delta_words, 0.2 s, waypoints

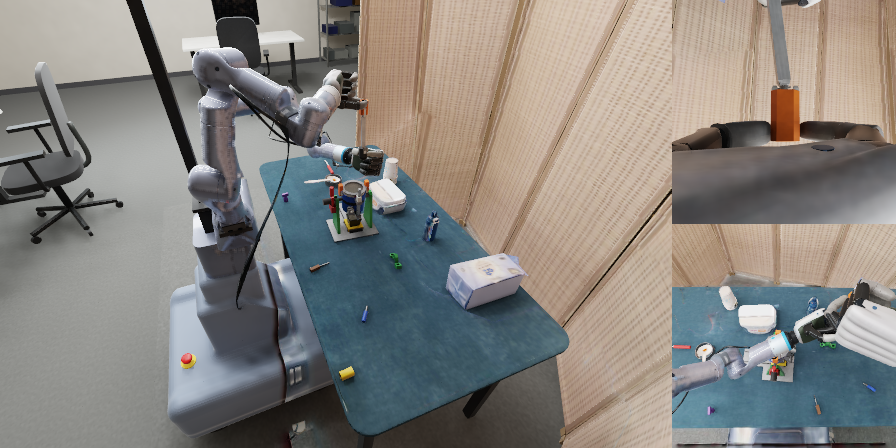R 74 304 861, 83 51 21, -27 6 96, 20, tips -7 110 106, -24 131 133, -28 82 82, -48 88 81, -64 89 70. L 75 442 840, -35 -56 -75, 92 -5 -39, 23, tips -17 108 104, -2 130 135, 8 89 66, 27 85 67, 45 85 61. Camera 873, -1 65 76, 100 1 0

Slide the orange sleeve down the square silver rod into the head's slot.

R down 3 near 1 cw 1 close 20t500500501i500501500 L down 2 away 1 ccw 1 tipleft 1 close 23t500500500i500500500r500500500
